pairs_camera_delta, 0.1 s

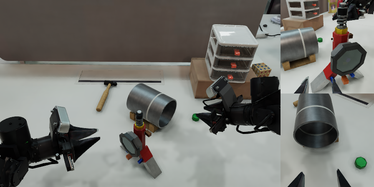R 191 56 685, -63 2 78, 68 -47 56, 40. L -126 113 613, 90 -20 38, 42 57 -70, 28. Camera 606, 0 -77 -63

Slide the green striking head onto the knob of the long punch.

R: position x=+35 y=+8 z=+44 rotation rx=+0.0 ry=-3.5 rz=-2.8 grip=+2 | L: position x=+2 y=+1 z=-1 rotation rx=-0.2 ry=+0.6 rz=+0.5
